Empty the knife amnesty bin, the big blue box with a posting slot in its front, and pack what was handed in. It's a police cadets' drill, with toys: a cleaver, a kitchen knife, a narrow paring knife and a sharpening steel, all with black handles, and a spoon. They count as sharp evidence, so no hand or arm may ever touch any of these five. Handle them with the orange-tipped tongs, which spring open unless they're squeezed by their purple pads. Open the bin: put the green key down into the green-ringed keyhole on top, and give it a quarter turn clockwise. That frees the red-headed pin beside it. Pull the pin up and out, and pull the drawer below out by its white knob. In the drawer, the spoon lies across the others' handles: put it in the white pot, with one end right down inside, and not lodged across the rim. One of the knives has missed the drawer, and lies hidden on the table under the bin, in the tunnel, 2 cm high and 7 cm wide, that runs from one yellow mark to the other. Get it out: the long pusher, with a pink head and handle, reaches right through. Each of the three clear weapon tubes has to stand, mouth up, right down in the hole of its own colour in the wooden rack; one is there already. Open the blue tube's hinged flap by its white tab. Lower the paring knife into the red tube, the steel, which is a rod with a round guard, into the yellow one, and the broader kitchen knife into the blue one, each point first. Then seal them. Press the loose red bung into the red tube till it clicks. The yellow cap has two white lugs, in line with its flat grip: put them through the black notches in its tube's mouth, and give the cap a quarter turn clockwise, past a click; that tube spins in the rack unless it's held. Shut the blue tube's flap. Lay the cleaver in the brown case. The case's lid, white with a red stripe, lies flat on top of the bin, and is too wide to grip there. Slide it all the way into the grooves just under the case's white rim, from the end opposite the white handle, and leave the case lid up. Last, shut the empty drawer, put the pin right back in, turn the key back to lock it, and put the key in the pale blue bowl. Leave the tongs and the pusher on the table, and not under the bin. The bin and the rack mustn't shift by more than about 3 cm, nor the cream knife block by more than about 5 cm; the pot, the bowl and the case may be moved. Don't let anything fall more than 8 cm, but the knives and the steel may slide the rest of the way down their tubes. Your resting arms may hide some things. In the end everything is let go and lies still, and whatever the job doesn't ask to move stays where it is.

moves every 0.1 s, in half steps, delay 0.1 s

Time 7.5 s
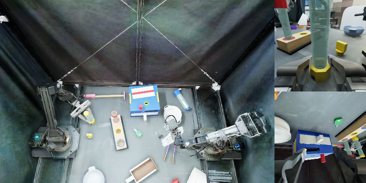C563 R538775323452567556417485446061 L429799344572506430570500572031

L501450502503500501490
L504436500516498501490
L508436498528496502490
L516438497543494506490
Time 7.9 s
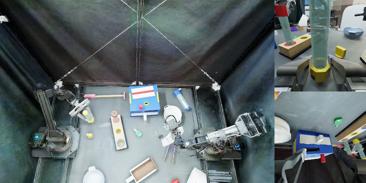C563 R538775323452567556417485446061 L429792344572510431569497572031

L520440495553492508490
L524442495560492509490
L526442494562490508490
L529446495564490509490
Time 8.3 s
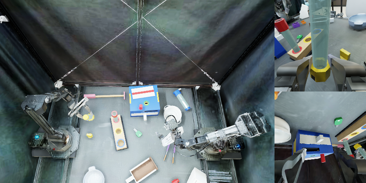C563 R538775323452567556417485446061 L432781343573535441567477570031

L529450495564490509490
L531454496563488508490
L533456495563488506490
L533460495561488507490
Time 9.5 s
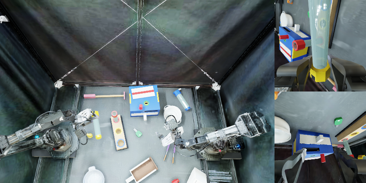C563 R538775323452567556417485446061 L445764336565574514569434530031

L524480504531498501490
L524480504531498501490
L527480501531498501490
L529480500534498502490
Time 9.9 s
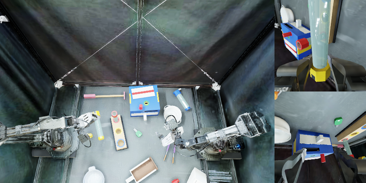C563 R538775323452567556417485446061 L447762336563572529570431521031

L531480496537500503490
L535478494546498505490
L539478493554496506490
L545474487561496507490
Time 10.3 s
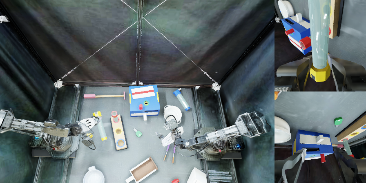C563 R538775323452567556417485446061 L450761335558567547572431507031

L549470486564496505490
L550470485566494504490
L551470482565496502490
L550474480565494502490
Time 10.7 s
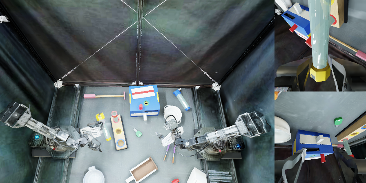C563 R538775323452567556417485446061 L455760333552548571578440484031

L548478479563494501490
L546482476563494501490
L544486477563496501490
L541488478561496502490
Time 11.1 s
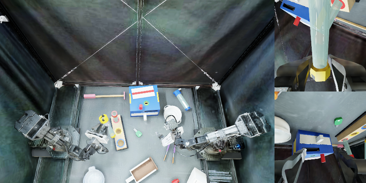C563 R538775323452567556417485446061 L461758330546519587583455466031

L538490478559496503490
L533492480554494501490
L529496482547496500490
L522502490534496497490
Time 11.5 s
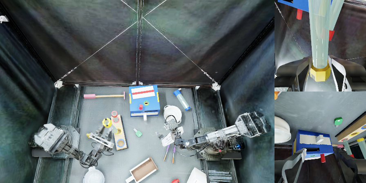C563 R538775323452567556417485446061 L466758326544489589586475455031

L516510497524496495490
L513518498513498494490
L509524500506500495490
L507516501502500495490
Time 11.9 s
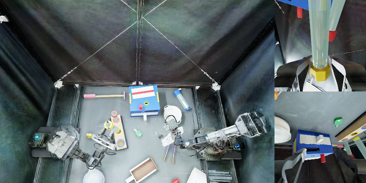C563 R538775323452567556417485446061 L468761325543477587587483453031

L507504501499500494490
L505496502498498492490
L505496502498498492490
L505496502499500494490
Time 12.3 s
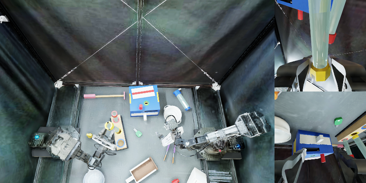C563 R538775323452567556417485446061 L468763324544476587586484452031

L505496502497500495490
L504496503
L503496501
hold
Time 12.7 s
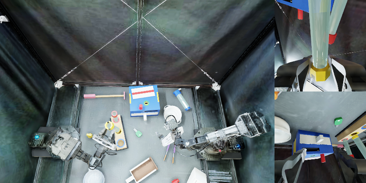C563 R538775323452567556417485446061 L468763325543476587586482453031

hold
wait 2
L502500499497502499490
L504504498496504500490
L504504498
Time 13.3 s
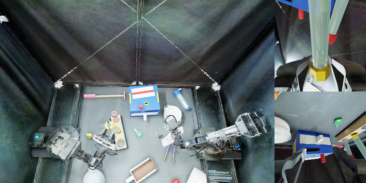C563 R538775323452567556417485446061 L468763325543476587586481453031

hold
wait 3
L498504501
L498510501
L497510499
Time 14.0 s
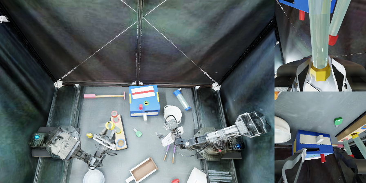C563 R538775323452567556417485446061 L469763325544477587585480452031

L500512500501500506490
L503516501501500511490
L507514501501500515490
L510510502500500518490
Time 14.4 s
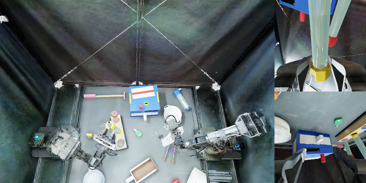C563 R538775323452567556417485446061 L469764325544479587585481452031

L507506501500500513490
L508502503499500512490
L511500504499500512490
L509500505499500512490
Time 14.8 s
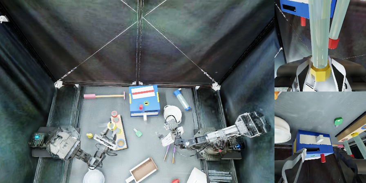C563 R538775323452567556417485446061 L471765325546483587587487452031

L511502504499498512490
L511502504499498512490
L511502504498498510490
L512502503498500510490
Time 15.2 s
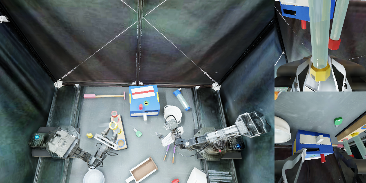C563 R538775323452567556417485446061 L473765325547487587587492452031

L512506503499500512490
L512506503499500512490
L510508502498498510490
L510512502499498507490
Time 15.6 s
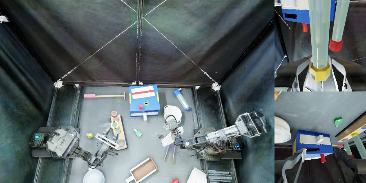C563 R538775323452567556417485446061 L475766326548491587587497452031

L510512502499498507490
L508512503499498507490
L507514501501500506490
L506516499
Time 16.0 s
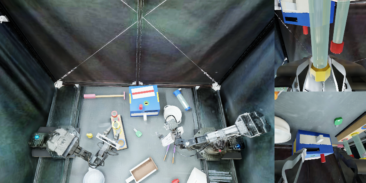C563 R538775323452567556417485446061 L476767326548493588588498452031

L504518500
L504520500
L503520501
L503518501
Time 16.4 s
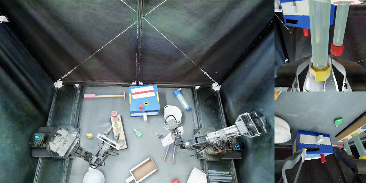C563 R538775323452567556417485446061 L476769326548494588588500452031

L502512499
L503510501
L503508501
L502506499
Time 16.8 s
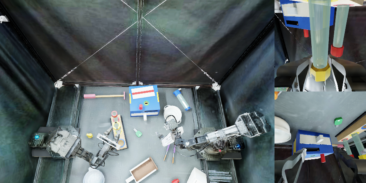C563 R538775323452567556417485446061 L476770326548494587588500452031

L502506499
L500506500
L500504500
hold
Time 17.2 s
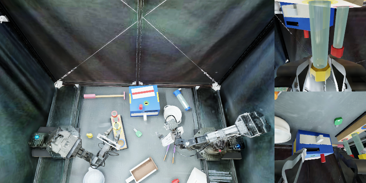C563 R538775323452567556417485446061 L476771326548494588588500452031

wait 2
L500500500500500500528
L500500500500500500528
L500500500500500500523
L500500500500500500505
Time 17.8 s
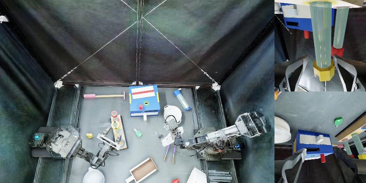C563 R538775323452567556417485446061 L476771326548494588588500452055

hold
hold
hold
R510496511496500495500 L490496478
R518492525489500492500 L477490456
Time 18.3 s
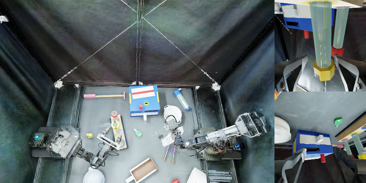C563 R538775323452568556417486446061 L476771326547494588588500453057

R531486543483504488500 L466484434496500497500
R539482554478506486500 L462478425493498494500
R544482559476506487500 L464476448481492489500
R543482562476506491500 L468476471472486482500
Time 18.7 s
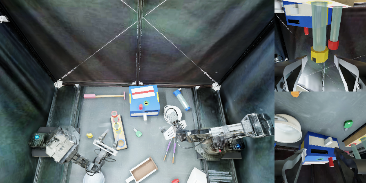C563 R544775329460576551416491447061 L471770318546494589589499454058

R543484562477506493500 L470476488460478477500
R541484563479506492500 L471476490454476473500
R543488566479506492500 L471478490450474470500
R545492572479506492500 L470478488450474469500
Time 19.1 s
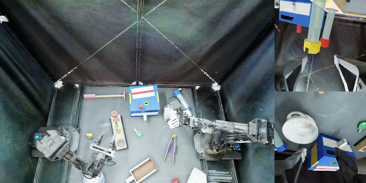C563 R555775342471587540414494450061 L465765315533510594593477470058

R553498583478506491500 L471478490448474469500
R559506592476506487500 L472476489448476469500
R568518601472508482500 L472476489450474469500
R572528610469508481500 L472476491449472467500
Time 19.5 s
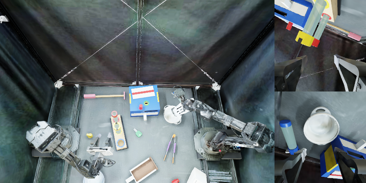C563 R568777357482594528413497451061 L459761314521533592589455495058

R570540606471508481500 L472478493447472468500
R568550601471508481500 L476478491447472468500
R550552582477504484500 L476476491447472468500
R538552566481502487500 L477476489450472469500
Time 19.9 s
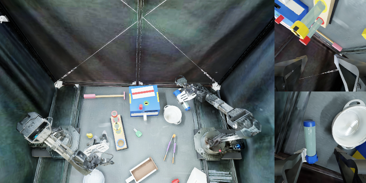C563 R582786374497600509411501455061 L453758313514556581578443526058

R522540547489502490500 L477476489450472469500
R514528533492500493500 L479476488449472467500
R501510521 L481476487449472467500
R495498513 L481476487449474467500
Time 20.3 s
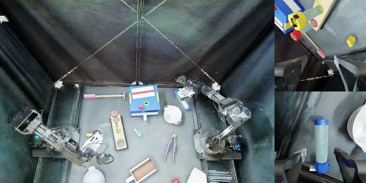C563 R587794381504600500410503456061 L448755313512574566562442553058

R494490510 L480476485449474467500
R494490510 L480474485449472467500
R493490508 L482474484449472467500
R494492507 L482476486450472469500
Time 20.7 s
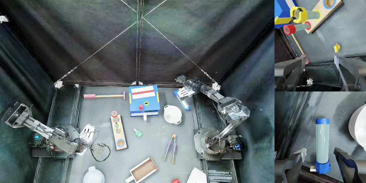C563 R588795382504600499411503456061 L442751311519589541537455581058

R497494504 L481478487450474470500
R497494504 L481482489451474472500
R499496503 L483486488457476474500
R499496503 L486488489460478477500
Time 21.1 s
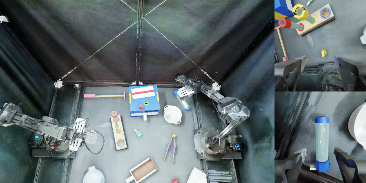C563 R587795382504600499411503455061 L437746309531593518515477596058

L490490489469484481500
L494492492473486484500
L498496492481490489500
L502500495488494493500
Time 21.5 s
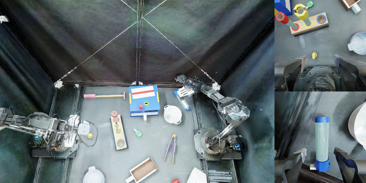C563 R587794382504600499410503456061 L433744308541591504502495600058

L506502493494498496500
L509504496
L509506496
L509506496
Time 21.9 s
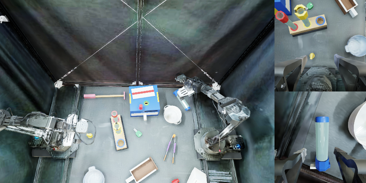C563 R587794383503600500410503456061 L433743307544590502500498600058

L507506497
L507504497
L504504498
L504504498
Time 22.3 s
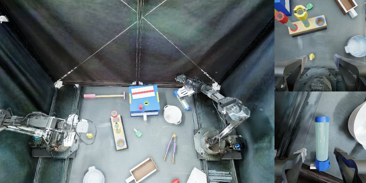C563 R587794383503600500410503456061 L434744307544590502500499600058

hold
hold
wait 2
R499518498
R496538497
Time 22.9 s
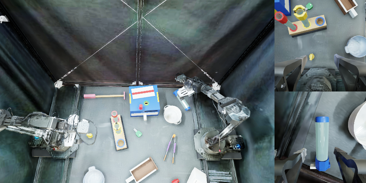C563 R587794383503600500410503456061 L434744307544590501500499600058

R499536494
R501544488
R501544488
R500546487495500498500
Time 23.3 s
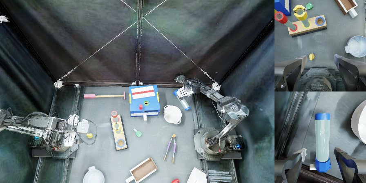C563 R586798384502600502410503456061 L434744307544590501500499600058

R500538487495500498500
R500536487495500498500
R499534485495500498500
R499532485495500498500
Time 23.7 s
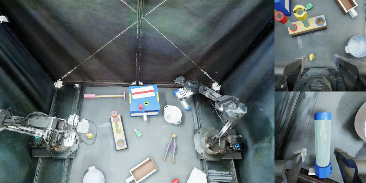C563 R586802384502600502410503456061 L434744307544590501500499600058

R498532486495500498500
R499532483494500496500
R499528483494500496500
R499522485495500498500
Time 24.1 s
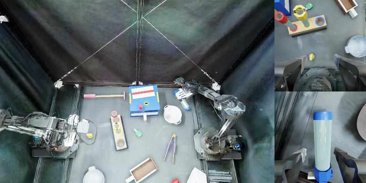C563 R586805384502600502410503456061 L434744307544590501500499600058

R502518486
R501516484495498498500
R501516484495498498500
R502516486495498498500
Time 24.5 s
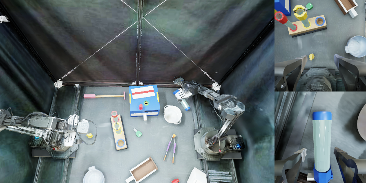C563 R586806384502600502410503456061 L434744307544590501500499600058

R501512488
R501506493
R500502496
R499502498
